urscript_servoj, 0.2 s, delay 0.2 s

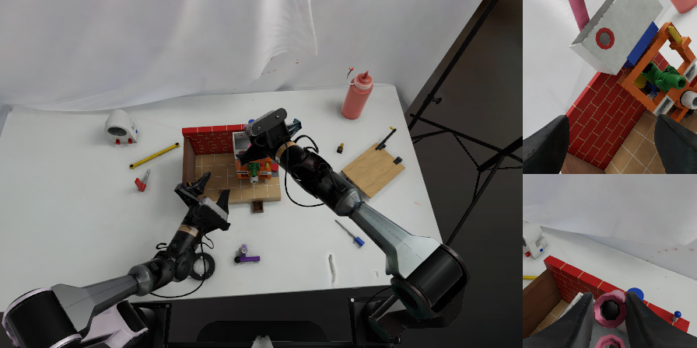R joints 40 95 -75 -19 11 20, 413 2 297, 75 50 -43, 56 -83 0, 23. L joints -49 82 -22 -39 -46 66, 308 101 207, 91 -35 -22, -40 -60 -69, 62. Camera -7 -10 940, 42 0 -91, -3 -100 -1
servoj([0.6898, 1.6622, -1.3112, -0.3322, 0.1970, 0.3558]) # right
rq_move(195) # right
servoj([-0.8521, 1.4271, -0.3877, -0.6764, -0.8079, 1.1533]) # left
rq_move(97) # left

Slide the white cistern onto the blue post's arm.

servoj([0.6925, 1.6660, -1.2903, -0.3601, 0.2105, 0.3877]) # right
rq_move(255) # right
